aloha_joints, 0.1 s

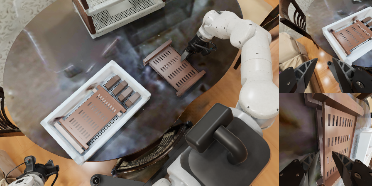R joints -13 -35 -52 -42 -72 -36 -59, 390 -415 32, 10 56 -83, 4 83 56, 36. L joints 88 -47 -112 -97 25 52 -84, 413 416 176, 45 -24 -86, -47 -88 0, 43. Camera 72 218 1209, 27 -26 -93, -70 -72 0
[1.539, -0.827, -1.951, -1.686, 0.440, 0.912, -1.458, 0.54, -0.231, -0.612, -0.906, -0.725, -1.251, -0.637, -1.027, 0.46]

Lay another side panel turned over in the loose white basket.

[1.539, -0.827, -1.951, -1.686, 0.440, 0.912, -1.458, 0.56, -0.264, -0.632, -0.896, -0.698, -1.235, -0.630, -1.063, 0.46]
